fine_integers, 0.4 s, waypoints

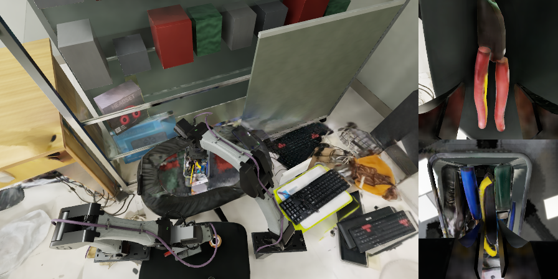R 347 0 490, 34 -5 -94, -5 -100 3, 17. L 11 71 397, 9 -34 -94, -98 -22 -1, 64. Camera -150 -11 1383, 56 -4 -83, -5 -100 1
34677,-33,48995,30524,-684,5418,1664,1072,7112,39733,22602,-18174,4144,6359

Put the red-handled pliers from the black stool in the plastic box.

34896,142,48598,30685,-751,5648,0,1043,6611,39511,22577,-17989,4345,6395
